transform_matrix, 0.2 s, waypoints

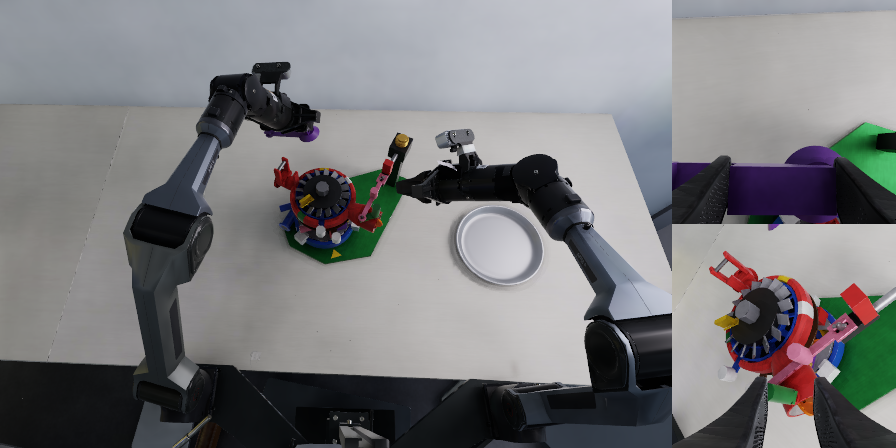R 358 -89 243, 29 74 -61, 51 -65 -56, 26. L 530 137 195, 42 -33 -85, -21 -94 26, 56. Camera -17 24 871, 42 2 -91, 5 -100 0
right matrix: 0.812 0.509 0.287 0.358 0.148 -0.654 0.742 -0.089 0.565 -0.559 -0.606 0.243; gripper: 0.026
left matrix: 0.885 -0.209 0.416 0.530 -0.070 -0.943 -0.326 0.137 0.460 0.259 -0.849 0.195; gripper: 0.056

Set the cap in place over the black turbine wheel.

right matrix: 0.812 0.508 0.287 0.358 0.147 -0.654 0.742 -0.089 0.565 -0.560 -0.606 0.243
left matrix: 0.851 -0.342 0.398 0.485 -0.084 -0.838 -0.539 0.114 0.518 0.426 -0.742 0.275; gripper: 0.044
